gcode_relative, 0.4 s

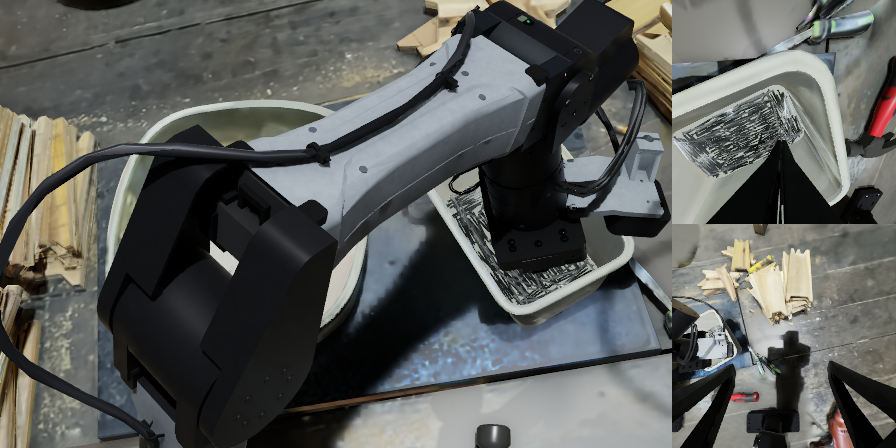R 272 -268 316, 48 2 -88, 2 -100 -1, 98. L 271 -44 69, -15 -13 -98, -97 -14 17, 2. Camera 0 0 719, 42 19 -89, 7 -98 -17

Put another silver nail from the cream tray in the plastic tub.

T2 G91 G1 X-0.5 Y1.6 Z-13.4 A-0.4 B0.5 C-4.1 S0.0
